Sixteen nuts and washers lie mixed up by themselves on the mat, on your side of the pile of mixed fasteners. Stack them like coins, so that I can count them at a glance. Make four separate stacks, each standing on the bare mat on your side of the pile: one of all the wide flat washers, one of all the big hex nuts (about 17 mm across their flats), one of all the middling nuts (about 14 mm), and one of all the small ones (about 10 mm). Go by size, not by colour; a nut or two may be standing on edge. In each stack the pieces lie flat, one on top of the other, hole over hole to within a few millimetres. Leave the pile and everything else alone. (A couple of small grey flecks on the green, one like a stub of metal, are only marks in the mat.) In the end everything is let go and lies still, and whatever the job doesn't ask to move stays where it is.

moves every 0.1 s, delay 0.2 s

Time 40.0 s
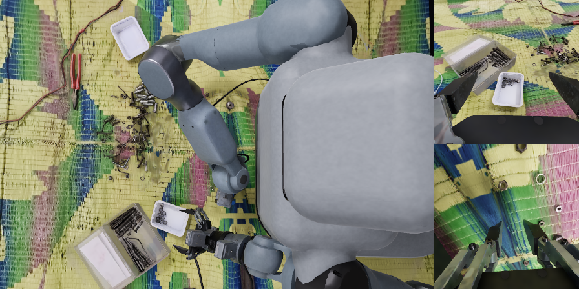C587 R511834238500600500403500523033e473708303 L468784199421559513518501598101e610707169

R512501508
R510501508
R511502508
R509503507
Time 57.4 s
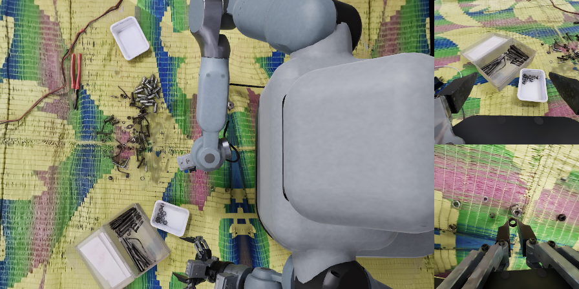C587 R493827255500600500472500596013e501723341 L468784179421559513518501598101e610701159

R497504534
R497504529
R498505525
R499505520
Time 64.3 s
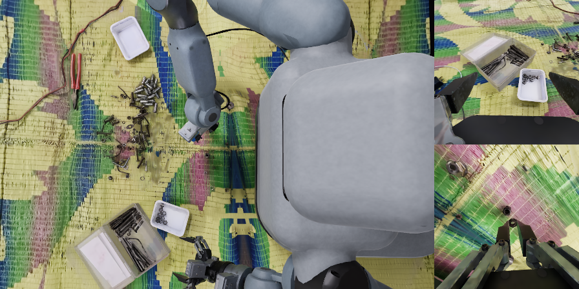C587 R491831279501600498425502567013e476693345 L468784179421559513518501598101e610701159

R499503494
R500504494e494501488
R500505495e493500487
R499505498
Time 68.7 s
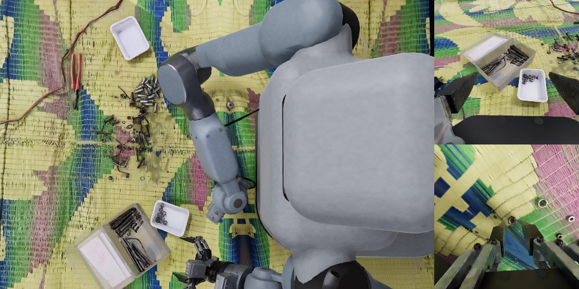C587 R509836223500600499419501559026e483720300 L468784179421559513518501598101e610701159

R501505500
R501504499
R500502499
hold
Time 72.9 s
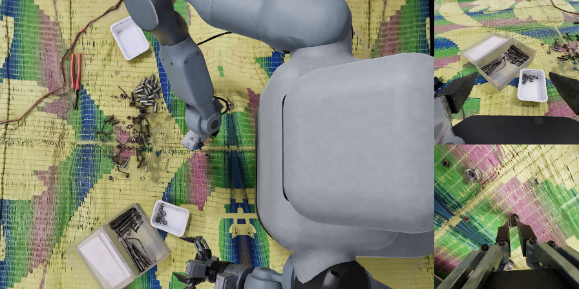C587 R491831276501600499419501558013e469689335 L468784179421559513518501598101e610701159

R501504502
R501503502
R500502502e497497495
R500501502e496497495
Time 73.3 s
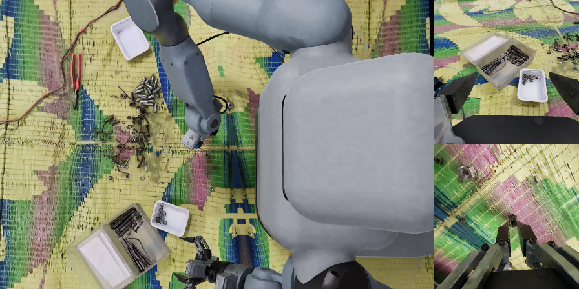C587 R491833276500600499419501558013e469690334 L468784179421559513518501598101e610701159

R499500503
R500500503
R500500502
hold
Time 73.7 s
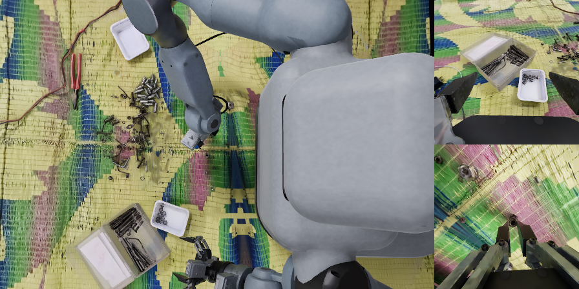C587 R491833276500600499419501558013e468690333 L468784179421559513518501598101e610701159

hold
hold
hold
hold
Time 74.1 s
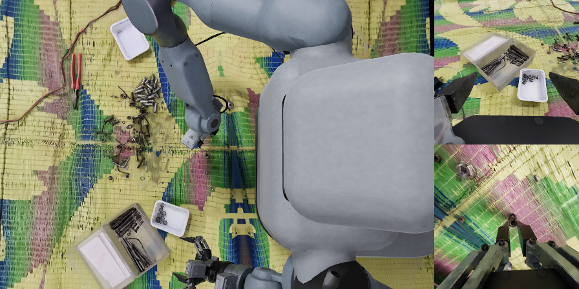C587 R491833277500600499419501558013e468689333 L468784179421559513518501598101e610701159

R500500500500500500514
R500500500500500500514
R501494498500501500511
R501488497500502500500
R501487485499503500500
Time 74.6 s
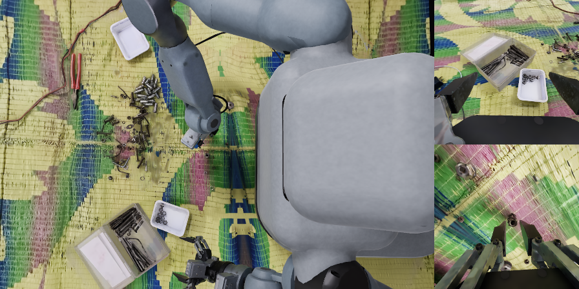C587 R491832277500600500419500559025e468689333 L468784179421559513518501598101e610701159

R500488475499505500500
R502492464499504500500
R504495460499503500500
R504497469
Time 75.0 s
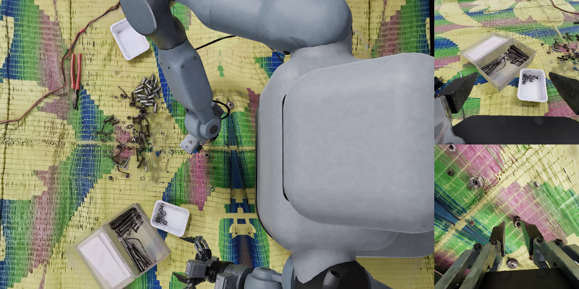C587 R491828269500600500422500563025e467689330 L468784179421559513518501598101e610701159

R502499470500503500500
R502500467500504500500e507522487
R502500468499503500500e508521491
R503502469499504500500
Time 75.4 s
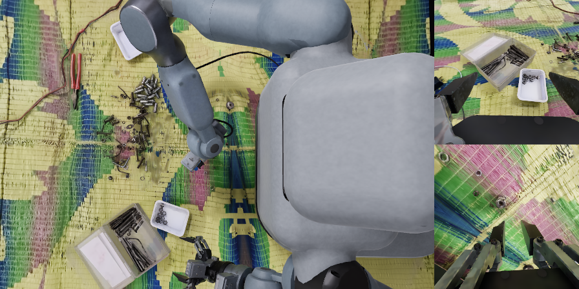C587 R493827257500600500425500566025e467694323 L468784179421559513518501598101e610701159

R502503465499504500500
R502502468
R501504470500503500500e511522487
R502506467500504500500e515527485
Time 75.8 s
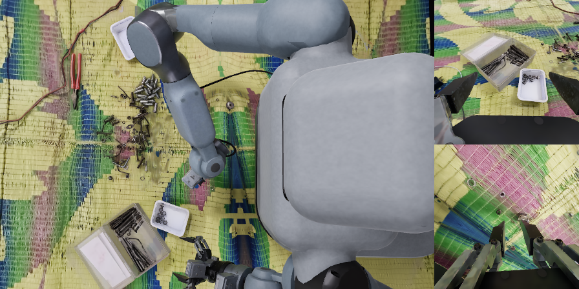C587 R494827244500600499428501569025e470702316 L468784179421559513518501598101e610701159

R504505469499504499500
R503507474500503500500
R500509477500504500500
R502507480499503500500e514519491
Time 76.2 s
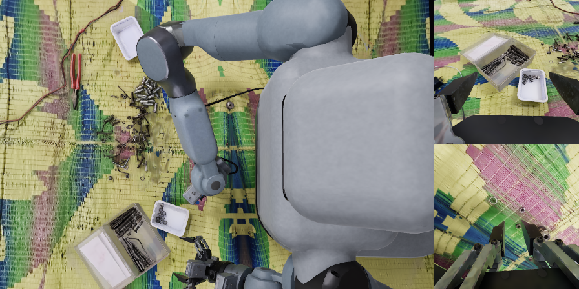C587 R495830234500600500431500572025e474709310 L468784179421559513518501598101e610701159

R500507485500504500500e516519496
R502509488500505499500
R501507490500503500500
R500507493500503500500
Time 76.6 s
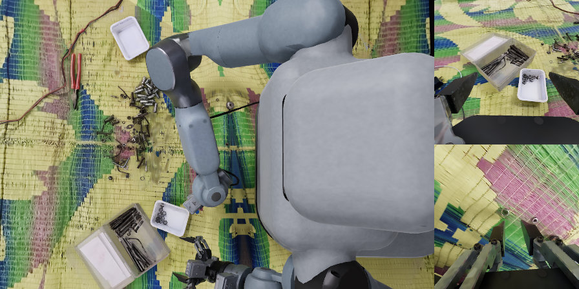C587 R495832227500600500434500575025e478715306 L468784179421559513518501598101e610701159

R501507494500504500500e511512500
R500507496500503500500e512512502
R501507498500504499500
R499508501500505500500
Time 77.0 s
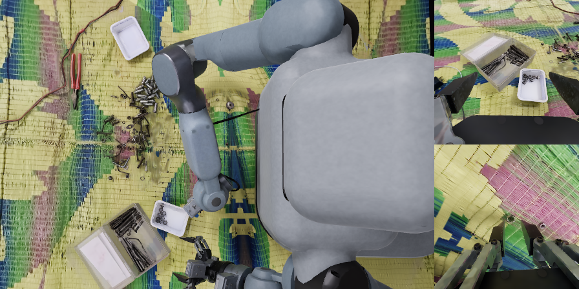C587 R496835224500600499437500577025e481718304 L468784179421559513518501598101e610701159

R499505501500503500500
R500505501500502499500
R499505501500503500500e509508505
R500504500e510509505
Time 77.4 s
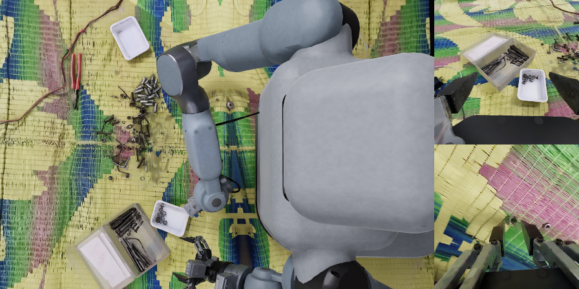C587 R496837224500600500440500580025e483720304 L468784179421559513518501598101e610701159

R502503501
R499502501
R498502502
R499501501
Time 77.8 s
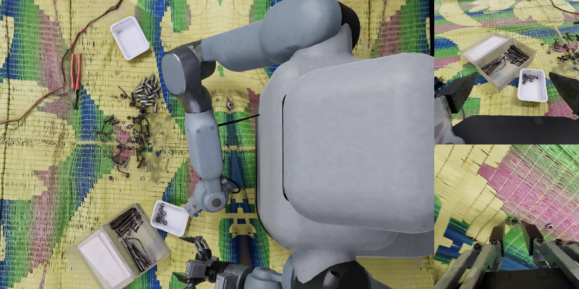C587 R496838224500600499441500581025e485722305 L468784179421559513518501598101e610701159

hold
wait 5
R500500500500500500481
R500501500500500500481
R500494501500500500488
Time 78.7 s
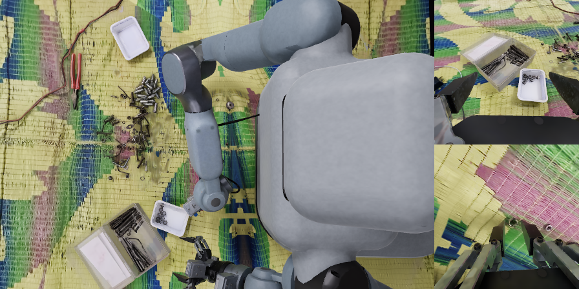C587 R496838224500600500442500581020e485722305 L468784179421559513518501598101e610701159

R500487502500500500495
R498481509500500500495
R497479516499500500495
R497482526e498493532
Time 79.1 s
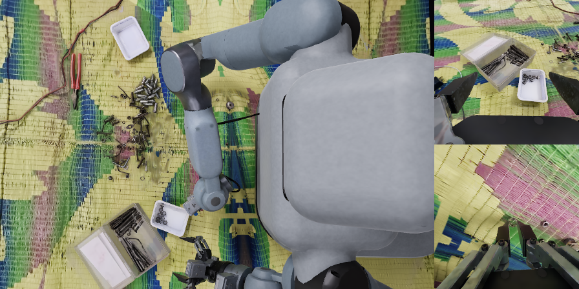C587 R496834226500600500442500581013e484721309 L468784179421559513518501598101e610701159

R497485531e500492535
R499489524
R498491524
R498492529
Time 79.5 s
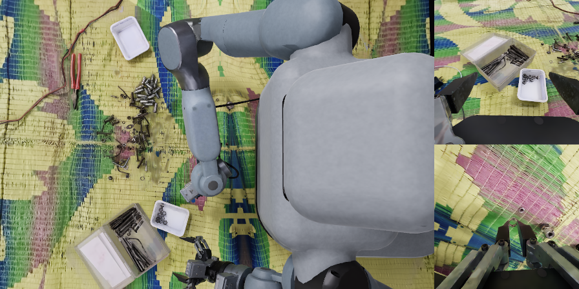C587 R494829238500600500442500582013e483718321 L468784179421559513518501598101e610701159

R498494528
R499495527
R499496530e496482524
R498498529e494482519
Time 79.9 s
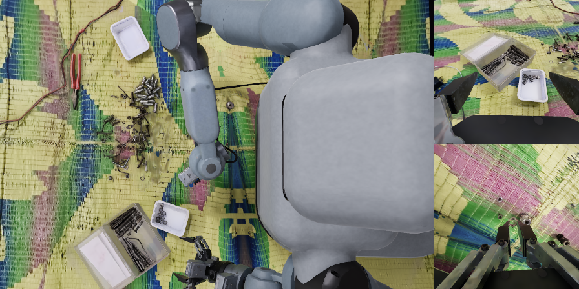C587 R493827248500600499442501582013e483713331 L468784179421559513518501598101e610701159

R498498528
R498499531
R499500529
R499500526
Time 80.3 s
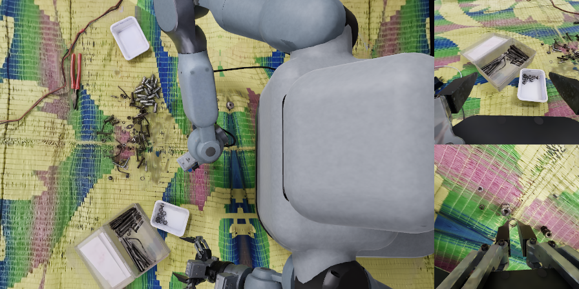C587 R492826261500600499442501581013e483707339 L468784179421559513518501598101e610701159

R499501523e498485513
R499502521e495486508
R499502516
R500502514
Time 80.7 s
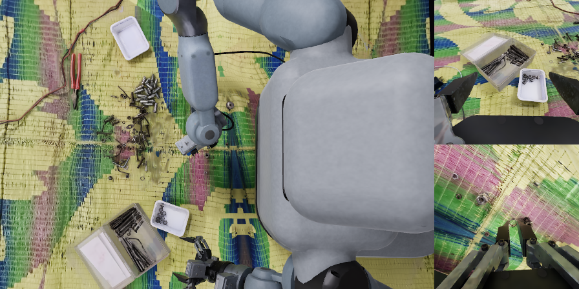C587 R491827270500600499442501582013e484703346 L468784179421559513518501598101e610701159

R500502512
R500502509
R500502507e494493499
R500503507e493492497
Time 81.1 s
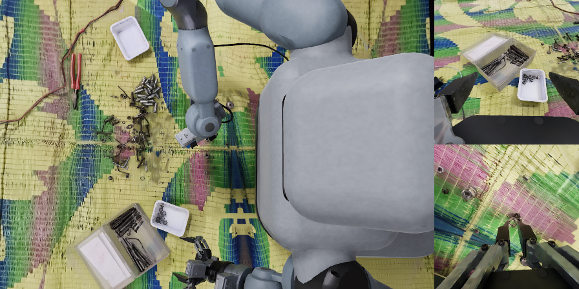C587 R491828274500600499442501581013e483700349 L468784179421559513518501598101e610701159

R499504506
R500505504
R500505503
R501506501
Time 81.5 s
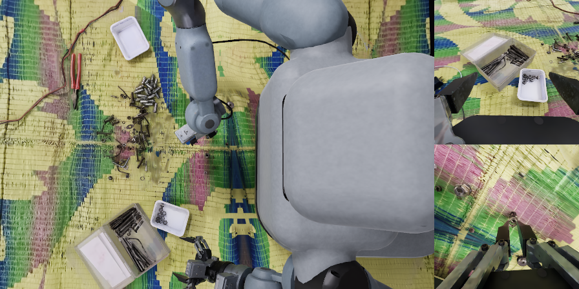C587 R490829277500600499442501581013e482699349 L468784179421559513518501598101e610701159

R502504500
R502503499e494498493
Re493497494
hold
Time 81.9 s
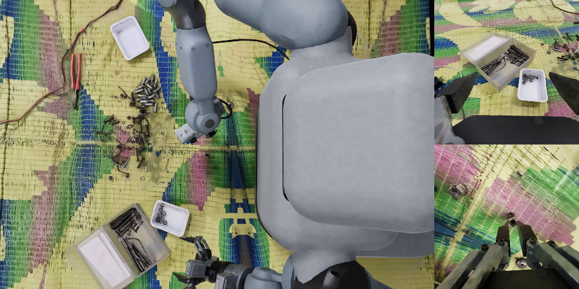C587 R491831277500600499442501582013e482699348 L468784179421559513518501598101e610701159

hold
hold
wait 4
R500500500500500500514
R500500500500500500514
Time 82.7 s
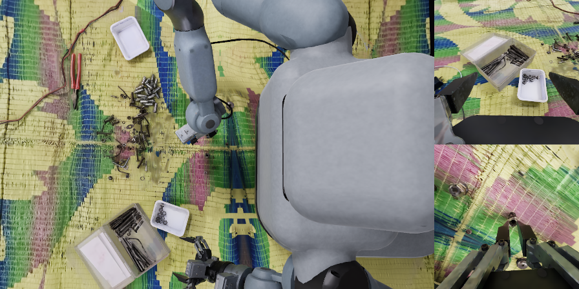C587 R491831277500600499442501581013e481698347 L468784179421559513518501598101e610701159

R500494502500500500510
R501488503
R505488514
R510491523500501500500
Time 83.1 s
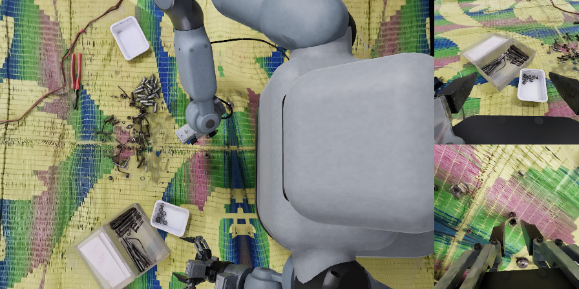C587 R491829277500600499442501581025e481697349 L468784179421559513518501598101e610701159

R513496530
R513498528500501499500
R512502529
R511504528500502500500
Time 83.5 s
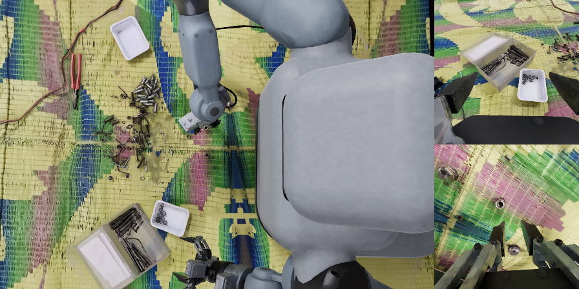C587 R495827287500600499443501582025e485693356 L468784179421559513518501598101e610701159

R512507528
R512509524
R509508517
R506509514501501500500
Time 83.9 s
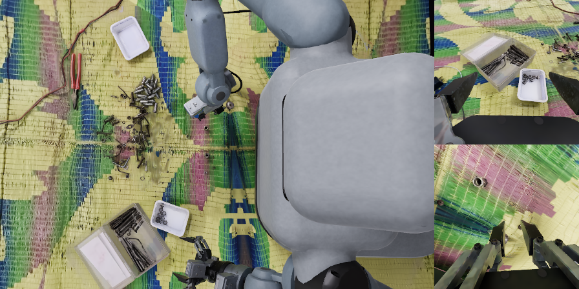C587 R498830297500600499444501583025e489691362 L468784179421559513518501598101e610701159

R504510511e510505505
R505509510e509505505
R503508506500502500500
R500508503
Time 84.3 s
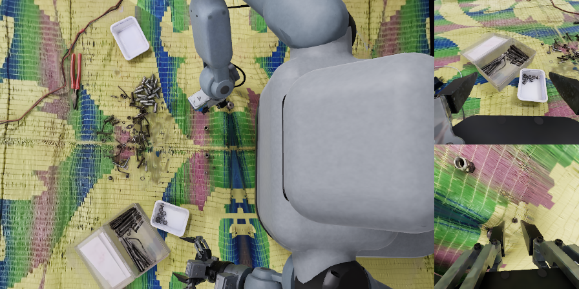C587 R500833302500600500445500583025e492691364 L468784179421559513518501598101e610701159

R500507504
R500506502
R500507500500501500500
R500505500
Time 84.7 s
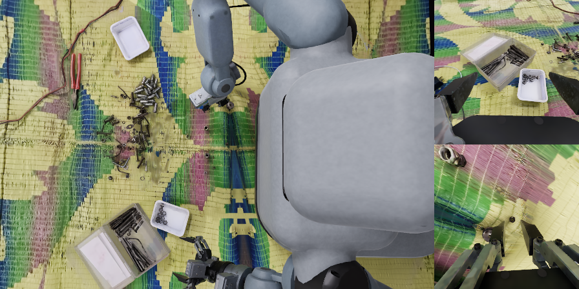C587 R500836303500600499446500584025e493693364 L468784179421559513518501598101e610701159

R499504500
R500504499
R500503499
R500502499
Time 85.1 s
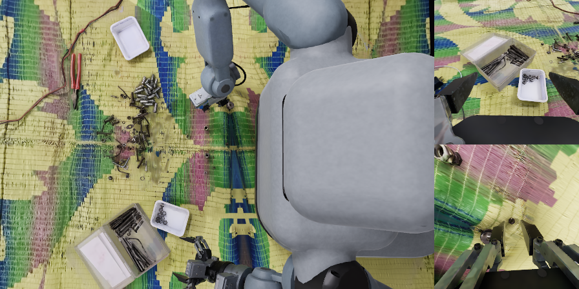C587 R501838303500600500447500584025e493694363 L468784179421559513518501598101e610701159

hold
hold
hold
hold
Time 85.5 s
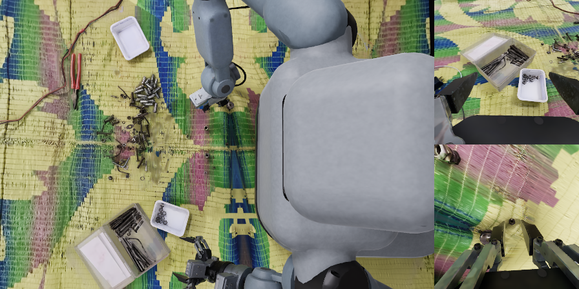C587 R501838303500600499447500585025e493694363 L468784179421559513518501598101e610701159

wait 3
R500500500500501500475
R500500500500501500475
R500494499500500500485
R501488497500500500493
R503486487500500500493
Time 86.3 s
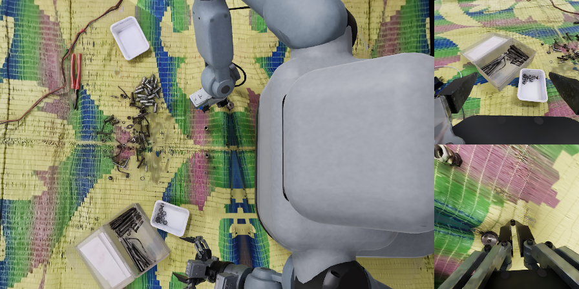C587 R501838303500600499447501585008e493694363 L468784179421559513518501598101e610701159

R505487478500501500493
R506489467
R509492464
R510495462e499520485
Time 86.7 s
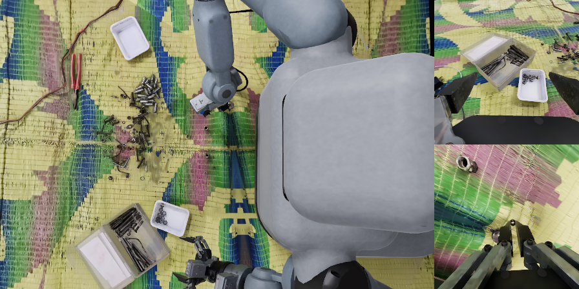C587 R502833296499600500448500585008e492696361 L468784179421559513518501598101e610701159

R510496463e501522484
R510498463
R509499463
R507502467
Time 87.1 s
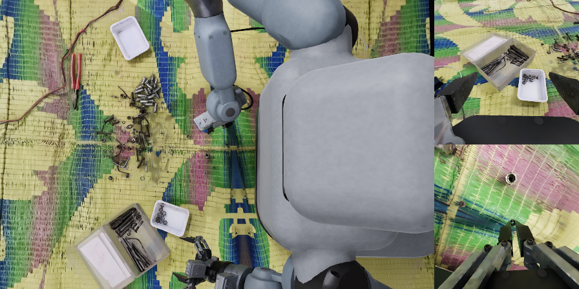C587 R505831281500600499447500585008e490703354 L468784179421559513518501598101e610701159

R506503472
R504503482
R504503486e505512491
R503504488e506512492
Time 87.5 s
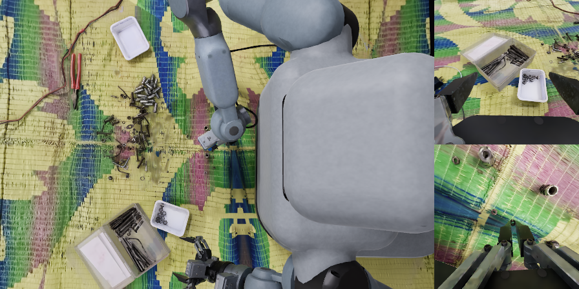C587 R508832270500600499447501585008e489710346 L468784179421559513518501598101e610701159

R503503489
R502503492
R501504494
R502503495
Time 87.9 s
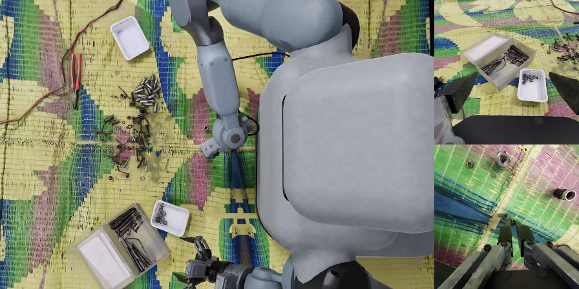C587 R508833265500600499447501585009e490713342 L468784179421559513518501598101e610701159

R501504496
R501505497
R501506499
R500506500
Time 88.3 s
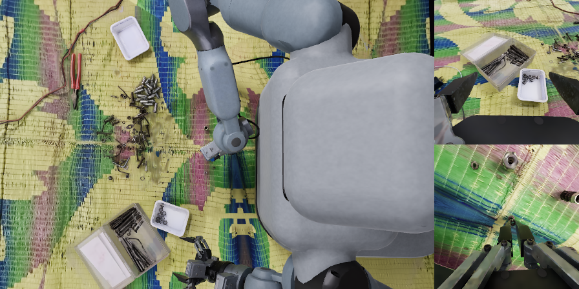C587 R509835263500600499447500585009e490715340 L468784179421559513518501598101e610701159

R500504500
R500502500
hold
hold
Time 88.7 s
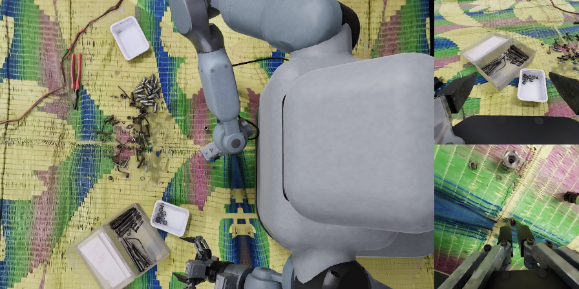C587 R509837263500600499448500585009e490715340 L468784179421559513518501598101e610701159

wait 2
R501500500500499500514
R501500500500499500514
R500495498500502499512
R498489496500505499500
R491488486500507500500
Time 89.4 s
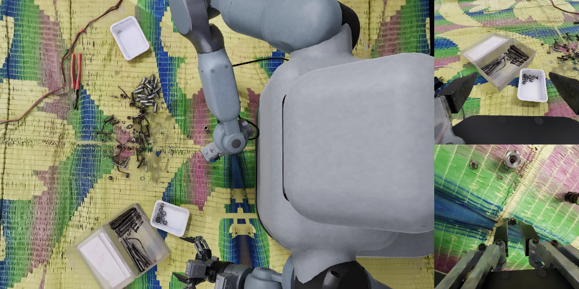C587 R510836263501600499448501585021e490716339 L468784179421559513518501598101e610701159

R486491480500508501500
R484495474500508501500
R485499475500508500500
R484501475500508500500e505513484
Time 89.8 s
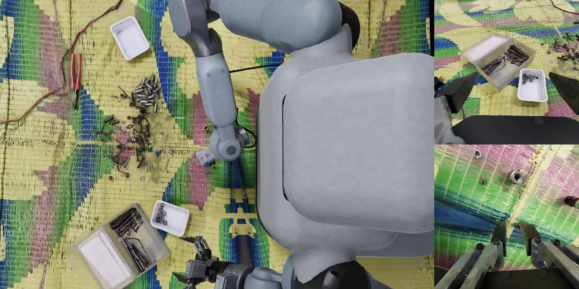C587 R506833256500600500457500590022e490717336 L468784179421559513518501598101e610701159

R485502478500508501500e507513486
R492502485500505500500
R494503489500505500500
R492504490500506500500
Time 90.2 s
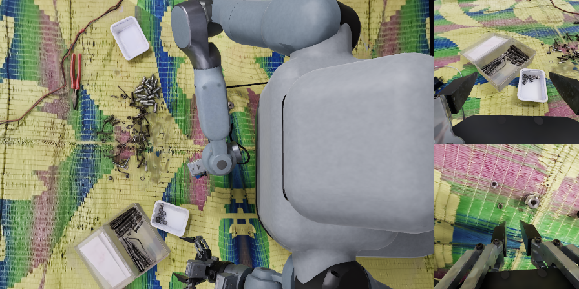C587 R501833248500600499465501594022e491721331 L468784179421559513518501598101e610701159

R494503491500505500500
R495503493501505500500
R496504495501506500500
R496504495500505500500
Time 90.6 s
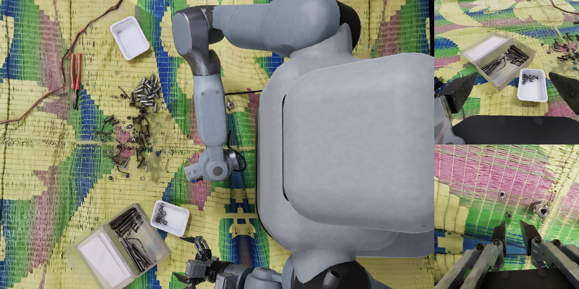C587 R499835244500600499473501596022e492723327 L468784179421559513518501598101e610701159

R498505498500506500500e509507500
R499506498500508500500e511508500
R500506500500507500500
R499506501500506500500
